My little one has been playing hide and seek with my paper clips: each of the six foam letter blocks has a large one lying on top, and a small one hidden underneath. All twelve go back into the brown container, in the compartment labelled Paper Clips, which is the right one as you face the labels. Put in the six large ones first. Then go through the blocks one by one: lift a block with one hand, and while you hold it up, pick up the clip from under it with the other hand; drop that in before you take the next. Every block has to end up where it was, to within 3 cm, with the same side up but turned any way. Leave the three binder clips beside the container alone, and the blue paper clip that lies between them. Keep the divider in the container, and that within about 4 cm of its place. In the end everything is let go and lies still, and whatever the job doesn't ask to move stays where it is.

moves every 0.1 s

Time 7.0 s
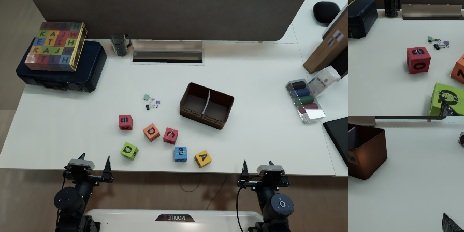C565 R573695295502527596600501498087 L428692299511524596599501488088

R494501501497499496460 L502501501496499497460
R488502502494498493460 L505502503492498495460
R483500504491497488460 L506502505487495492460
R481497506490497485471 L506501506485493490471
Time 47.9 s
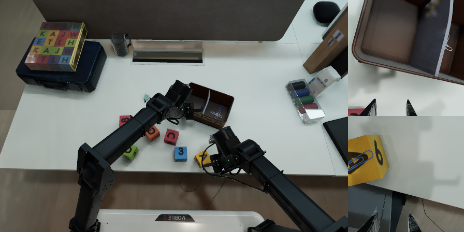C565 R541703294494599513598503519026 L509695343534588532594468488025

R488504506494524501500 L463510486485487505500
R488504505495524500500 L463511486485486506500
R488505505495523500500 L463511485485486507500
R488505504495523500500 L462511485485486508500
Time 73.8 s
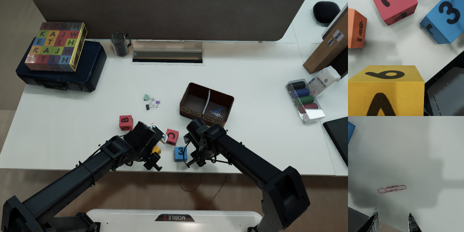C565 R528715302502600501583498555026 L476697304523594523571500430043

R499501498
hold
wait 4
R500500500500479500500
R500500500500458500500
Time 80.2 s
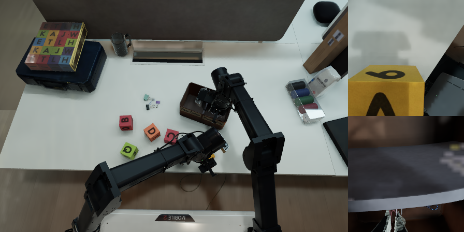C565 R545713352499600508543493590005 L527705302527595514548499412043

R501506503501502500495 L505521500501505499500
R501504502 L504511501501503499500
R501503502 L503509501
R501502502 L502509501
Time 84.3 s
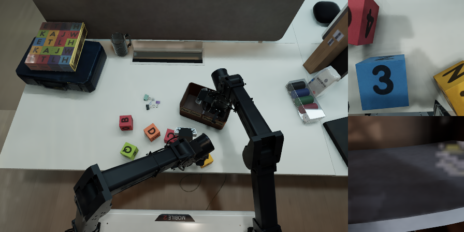C565 R546715353499600508545493589017 L507707304501595530600501493075

L489500504503490500500
L492499503503493500500
L495497503502496500500
L497497502
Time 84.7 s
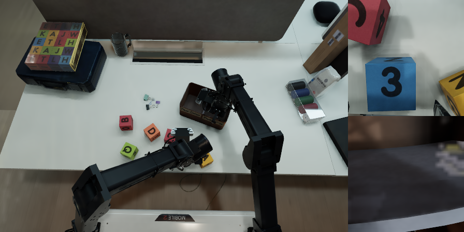C565 R546715353499600508545493589017 L505707304500595531600501499075

L497497502
L497497502
L497497502
L497498502
L498499501
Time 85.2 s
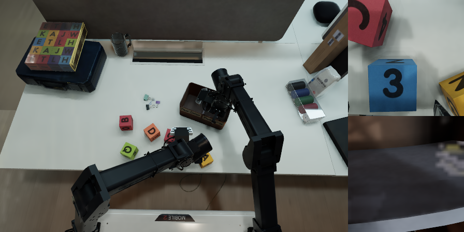C565 R546715353499600508545493589017 L505706305500595532600500500075

hold
hold
hold
hold
L501507500
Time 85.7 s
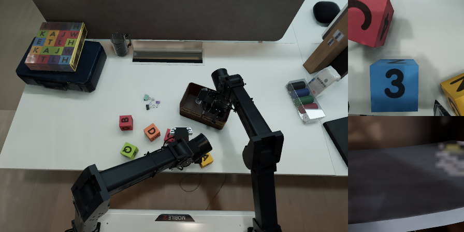C565 R546715353499600508545493589017 L504706305499595533600501500075

L501513501
L502517502
L502518502
L501516502
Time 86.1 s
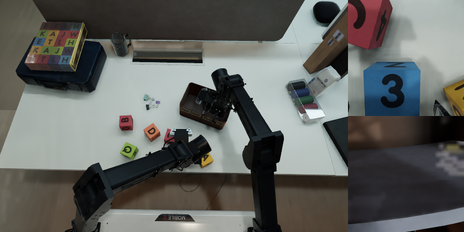C565 R546715353499600508545493589017 L505710305499594533600501501075

L501513502
L501512502
L501512502
L501512501
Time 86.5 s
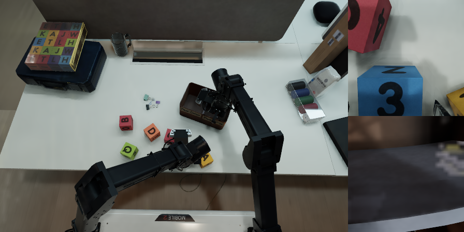C565 R546715353499600508545493589017 L505714306499594533600500501075

L501510501
L501507500
L501505500
L501504500500501501464
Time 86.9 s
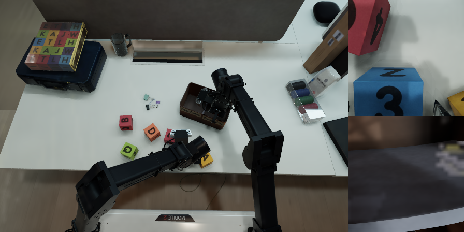C565 R546715353499600508545493589017 L505715306499594533600500501069

L500504500500501501464
L500502500500501501477
L500501500500500501495
hold
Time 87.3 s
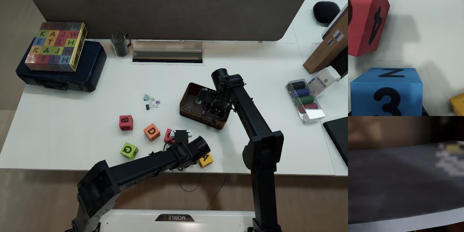C565 R546715353499600508545493589017 L505716306499594533600501501043

hold
hold
hold
L500492499
L500484499
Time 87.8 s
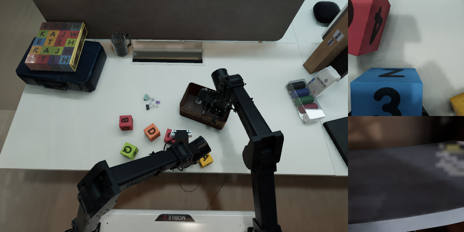C565 R546715353499600508545493589017 L505715306498594533600502500043

L495475499
L489469499
R498492498 L479470500
R497484496500501500500 L472477500
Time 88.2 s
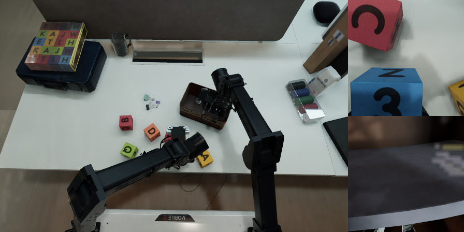C565 R545714353499600508545493589017 L500705306498594533600502501043

R495473494501505501500 L467485498
R493465491502508502500 L466490497
R492460491502509502510 L467493497
R492460491502510502510 L468494498
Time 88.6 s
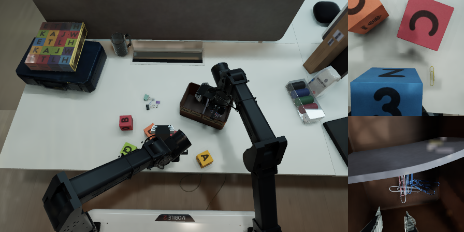C565 R543702351498599511553492584023 L486702305496594533600503502043

R491464488501510502506 L469494498
R491465486500510502500 L470494498
R486470481500510502500 L469495498
R483477476500510502500 L469495499
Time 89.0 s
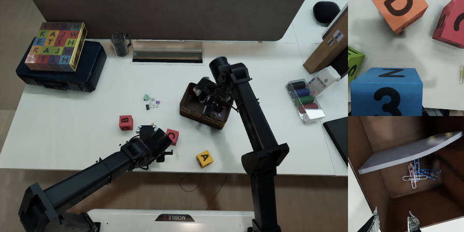C565 R539690346498599512563492577026 L473700305497594533600503502043

R479492473499510502500 L469495499
R477501473500510502500 L469495498
R477510476500510502500 L472496498
R477514479500510502500 L476496498
